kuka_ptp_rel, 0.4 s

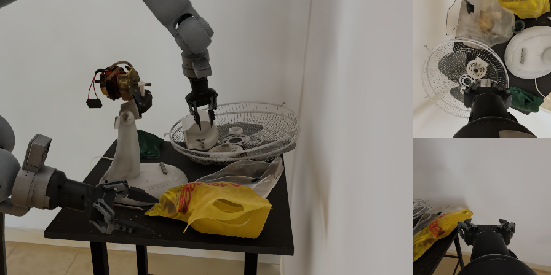R joints -82 78 30 114 9 -25 -5, 536 -222 181, 95 13 -28, 14 -99 1, 102. L joints 131 63 -45 -81 -74 34 29, 540 375 129, 9 23 -97, -91 -37 -17, 32. Camera 724 -907 618, -13 92 -38, 99 14 0

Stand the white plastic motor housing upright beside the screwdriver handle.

L: PTP_REL {A1 6.87, A2 12.45, A3 7.42, A4 13.66, A5 -0.53, A6 -1.32, A7 13.52}
L: GRIP(31.6)
